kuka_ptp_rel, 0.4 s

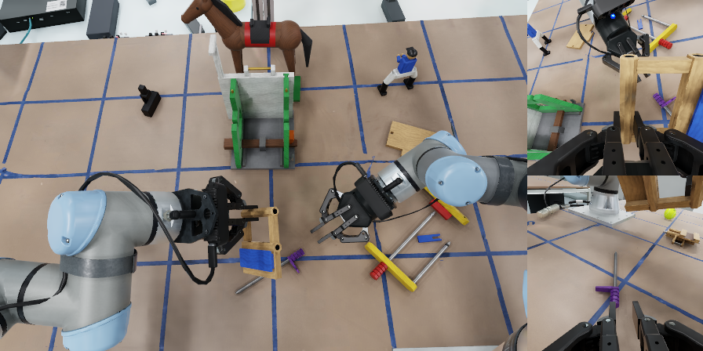R joints 80 -69 123 -96 -45 202, 355 -107 56, -40 79 -46, 84 52 15, 21. L joints -97 -80 -140 -26 53 79, 366 33 188, 24 -64 -73, -96 -3 -29, 16. Camera 175 -20 791, 40 4 -91, -2 -100 -5

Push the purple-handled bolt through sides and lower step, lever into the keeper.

R: PTP_REL {A1 0.30, A2 -0.07, A3 0.10, A4 -1.33, A5 -0.95, A6 4.13}
R: GRIP(21.7)
L: GRIP(0.0)
